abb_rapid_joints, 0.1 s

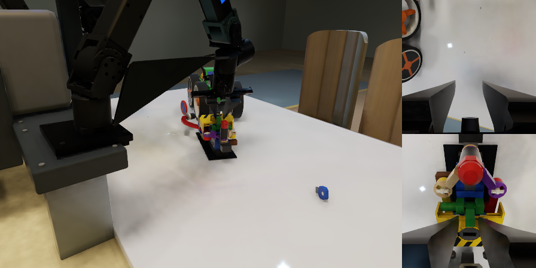R joints 12 123 68 -22 -13 -51, 387 -130 114, 14 28 -95, -90 44 -1, 23. L joints 12 65 30 -28 7 -68, 248 279 223, 42 0 -91, -88 23 -41, 37. Camera -146 -737 383, 56 74 -37, 79 -61 0
T_ROB_R: MoveAbsJ [12.3,123.1,68.3,-21.7,-12.5,-51.3], vmax, fine, tool0;
T_ROB_R: g_MoveTo 22.8;
T_ROB_L: MoveAbsJ [11.8,64.7,29.6,-28.1,6.7,-67.8], vmax, fine, tool0;
T_ROB_L: g_MoveTo 36.8;

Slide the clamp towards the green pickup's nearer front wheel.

T_ROB_R: MoveAbsJ [12.6,124.6,68.4,-20.7,-12.6,-50.8], vmax, fine, tool0;
T_ROB_R: g_MoveTo 22.6;
T_ROB_L: g_MoveTo 35.7;
